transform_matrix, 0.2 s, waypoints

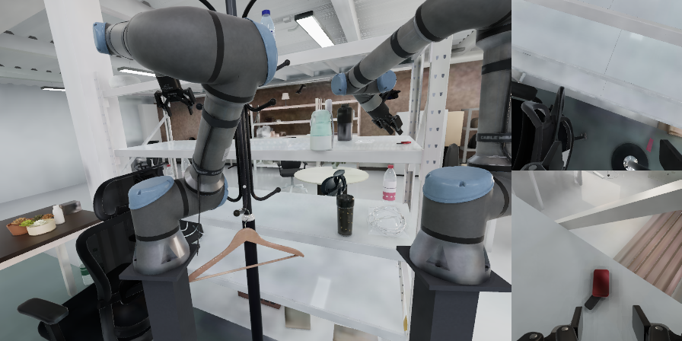R 571 -475 488, 23 -65 -72, -94 -35 1, 48. L 373 429 622, 48 0 -88, 1 -100 1, 87. Camera -565 -1 588, 97 14 -21, 13 -99 -7
right matrix: 0.253 -0.939 0.235 0.571 -0.678 -0.345 -0.649 -0.475 0.690 0.005 -0.724 0.488; gripper: 0.048
left matrix: 0.880 0.014 0.475 0.373 0.017 -1.000 -0.002 0.429 0.475 0.010 -0.880 0.622; gripper: 0.087

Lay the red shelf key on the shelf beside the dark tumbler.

right matrix: 0.230 -0.949 0.214 0.579 -0.682 -0.314 -0.661 -0.483 0.694 0.006 -0.720 0.485; gripper: 0.049
